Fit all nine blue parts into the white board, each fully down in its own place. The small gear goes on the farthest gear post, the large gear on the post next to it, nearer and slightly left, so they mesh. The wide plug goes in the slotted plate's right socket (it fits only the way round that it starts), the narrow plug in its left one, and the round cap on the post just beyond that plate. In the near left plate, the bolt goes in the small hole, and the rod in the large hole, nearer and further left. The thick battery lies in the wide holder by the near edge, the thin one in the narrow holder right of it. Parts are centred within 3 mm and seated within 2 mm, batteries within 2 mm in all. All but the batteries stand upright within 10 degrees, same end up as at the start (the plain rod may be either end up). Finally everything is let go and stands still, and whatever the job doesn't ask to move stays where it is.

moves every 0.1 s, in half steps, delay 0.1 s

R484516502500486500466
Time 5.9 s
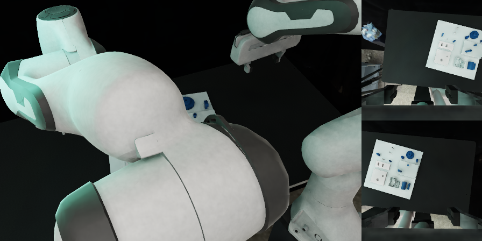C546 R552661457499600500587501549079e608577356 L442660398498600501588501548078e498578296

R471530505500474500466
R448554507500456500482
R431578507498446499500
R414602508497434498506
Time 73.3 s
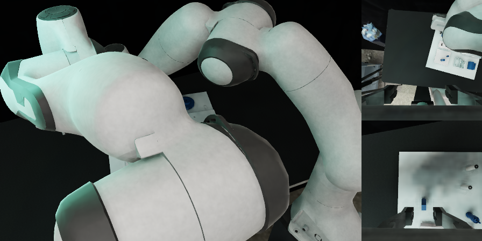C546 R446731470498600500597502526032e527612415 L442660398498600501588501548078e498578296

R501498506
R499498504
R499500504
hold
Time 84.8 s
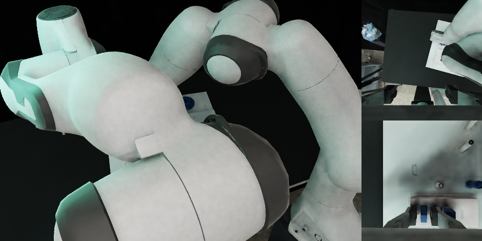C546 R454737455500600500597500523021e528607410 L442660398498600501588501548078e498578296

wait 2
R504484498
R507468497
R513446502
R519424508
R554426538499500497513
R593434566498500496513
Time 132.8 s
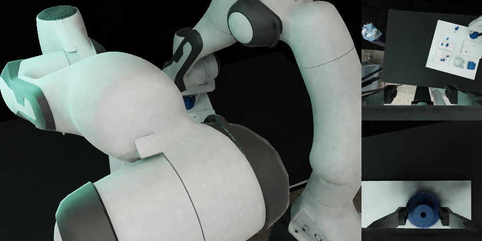C546 R500736499500600500597500523050e546603432 L442660398498600501588501548078e498578296

R501498498498500499460
R501498498498500499465
R501498498498500499470
R500498500500500500470
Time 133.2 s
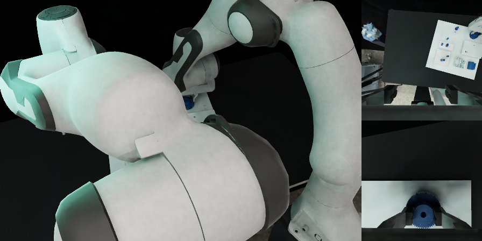C546 R500736499500600500597500523031e546603432 L442660398498600501588501548078e498578296

R500498500500500500470
R502484497
R503470495
R503450495
R503430495
R473424482
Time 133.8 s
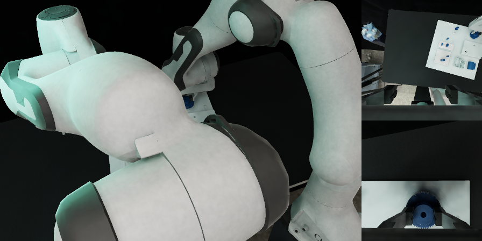C546 R499733499499600499597501523031e546601431 L442660398498600501588501548078e498578296

R443426470
R411446454
R386468444
R375486440503502495490
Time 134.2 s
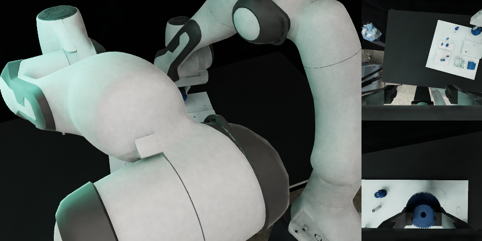C546 R488724495498600498597503524031e546598427 L442660398498600501588501548078e498578296

R374500441503502495490
R390514457504504493490
R407528470506504494490
R437536487506504494490
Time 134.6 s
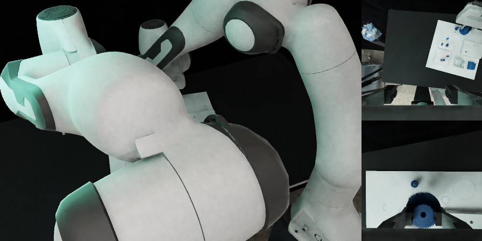C546 R470723485498600497597503525031e540601423 L442660398498600501588501548078e498578296

R458540499506504494490
R480534506506504494490
R491526511506504494490
R495516508505504496490
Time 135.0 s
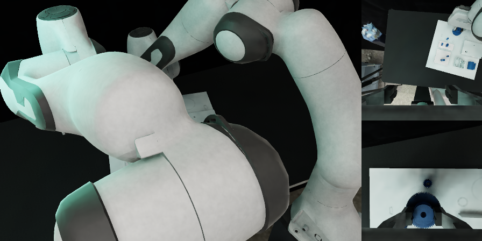C546 R465728484498600497597502525031e536605423 L442660398498600501588501548078e498578296

R497508508505504496490
R498504506505504496490
R498504506505504496490
R498504506505504496490
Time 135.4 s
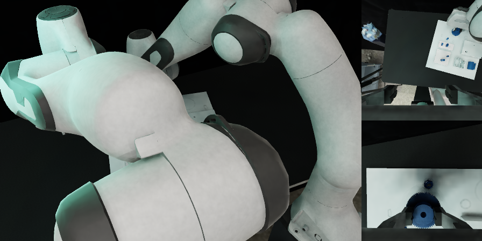C546 R465729484499600497597502525031e535606423 L442660398498600501588501548078e498578296

R498504506505504496490
R499506504505504496490
R501506503
R499506502
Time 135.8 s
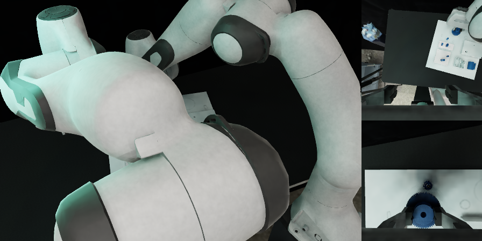C546 R465729484500600499597500523031e535607423 L442660398498600501588501548078e498578296

hold
hold
hold
hold
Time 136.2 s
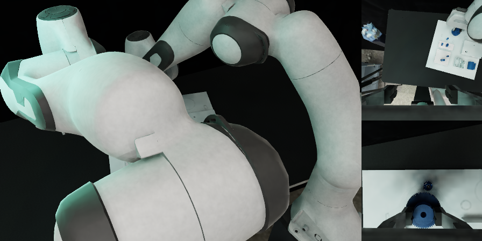C546 R465730485500600499597500523031e535607424 L442660398498600501588501548078e498578296

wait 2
R500500500
hold
R501502503
hold
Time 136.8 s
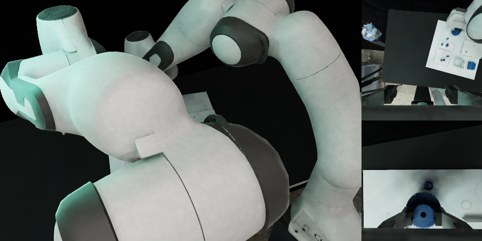C546 R464730484501600500597500523031e534607423 L442660398498600501588501548078e498578296

hold
R502504501
R500504500
R500504500
hold
R497502501
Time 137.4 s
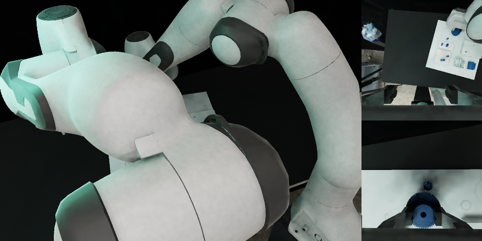C546 R465731485501600500597499523031e534608423 L442660398498600501588501548078e498578296

R497502501
R498502499
R500502500
R500502500
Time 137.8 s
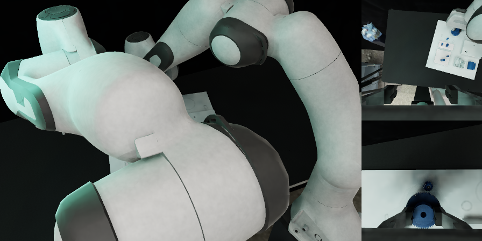C546 R465731485501600500597499523031e534608423 L442660398498600501588501548078e498578296

hold
R500502500
hold
R500504500
hold
R500504500
R500504500
hold
R500504500
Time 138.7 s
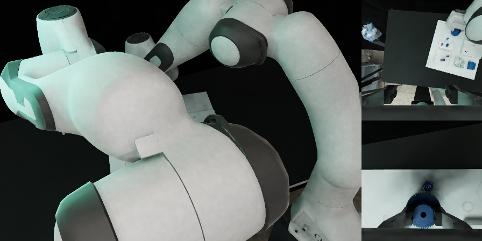C546 R465732485501600500597499523031e534608424 L442660398498600501588501548078e498578296

R497502501
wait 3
R497502501
R497504501
R497506501
R497508501
R499508502
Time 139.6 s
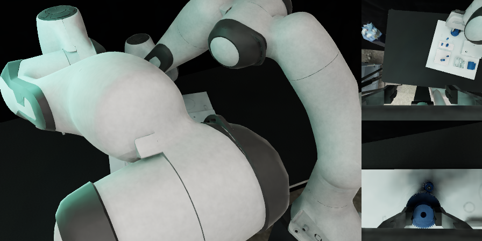C546 R465733485501600500597499523031e533609424 L442660398498600501588501548078e498578296

R499508502
R499508502
R499506502
R499506502
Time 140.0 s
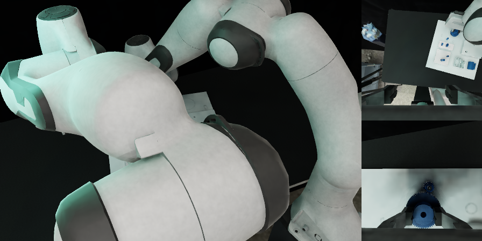C546 R465734485501600500597499523031e533610424 L442660398498600501588501548078e498578296

R497506501
R497508501
R499508502
R499508502
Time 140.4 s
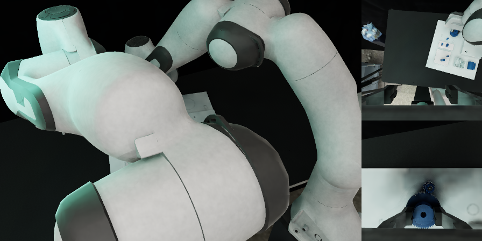C546 R465735485501600500597499523031e533610424 L442660398498600501588501548078e498578296

R499506502
R497504501
R497504501
hold
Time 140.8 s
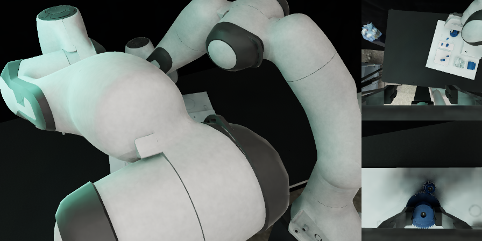C546 R465736485501600500597499523031e533611424 L442660398498600501588501548078e498578296

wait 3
R497500501499500502520
R499500502499500502520
R499500502499500502519
hold
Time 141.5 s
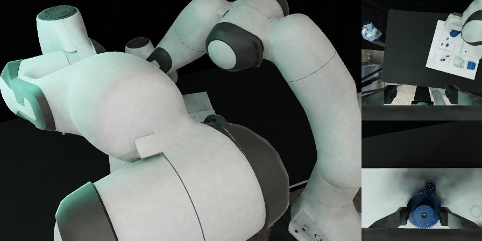C546 R464736485501600500597499523052e532611425 L442660398498600501588501548078e498578296

hold
hold
hold
hold
